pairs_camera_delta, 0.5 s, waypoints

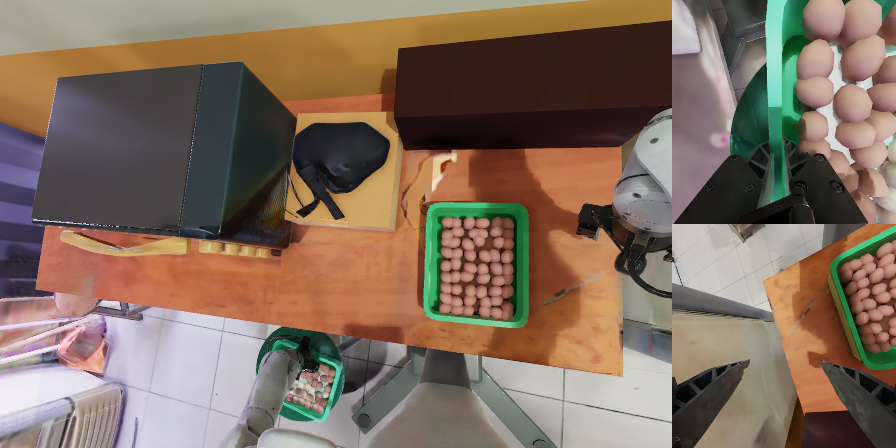R 443 35 530, 47 34 81, -76 -32 57, 81. L -91 449 1242, 30 13 94, -28 96 -4, 4. Camera 855, -30 -13 -95

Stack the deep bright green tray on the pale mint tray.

R: position x=+0 y=+0 z=+0 grip=+1 | L: position x=-85 y=-22 z=-180 rotation rx=+1.8 ry=+0.4 rz=+9.2 grip=-4
